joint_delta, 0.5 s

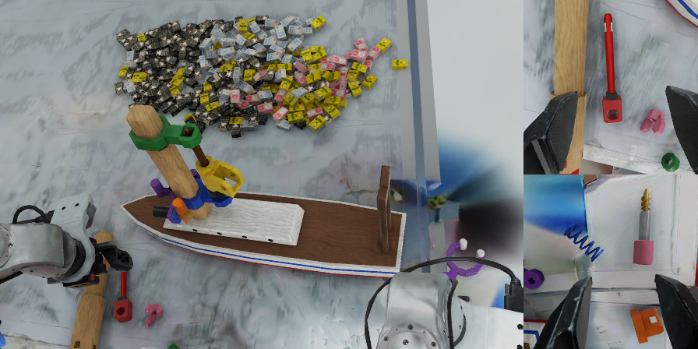R joints -1 -14 -2 -8 89 -7 -87, 189 -266 68, 6 -29 -95, -99 12 -10, 43. L joints -23 41 -12 9 -93 62 55, 267 213 64, 27 4 -96, 25 -97 2, 60. Camera 0 -198 717, 53 25 -81, 14 -97 -21

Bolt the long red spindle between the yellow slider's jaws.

R501502487521526506477499 L491486481547526492483501
